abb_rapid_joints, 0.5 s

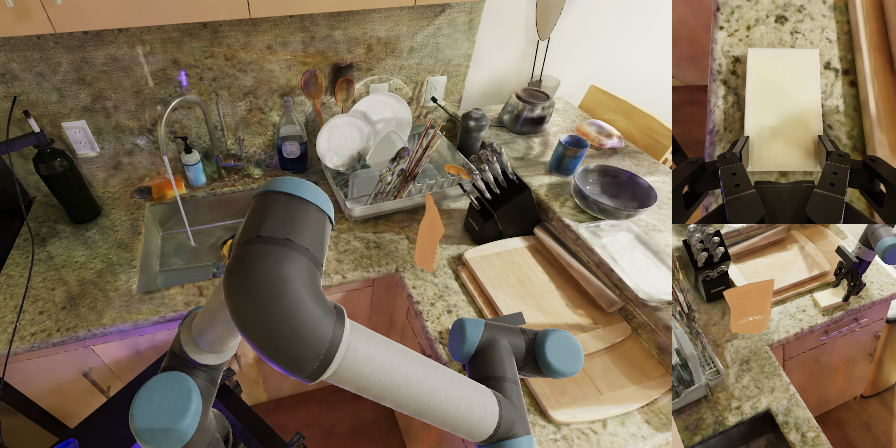R joints -237 -60 95 -116 -66 -112, 525 -374 24, 26 34 -91, 80 -60 1, 56. Camera -5 -387 854, 55 46 -69, 64 -77 0
MoveAbsJ [-236.7,-59.5,94.8,-116.5,-66.3,-111.7], vmax, fine, tool0;
g_MoveTo 55.8;

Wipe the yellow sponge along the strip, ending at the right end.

MoveAbsJ [-239.6,-58.9,93.4,-114.5,-66.9,-115.0], vmax, fine, tool0;
g_MoveTo 15.8;
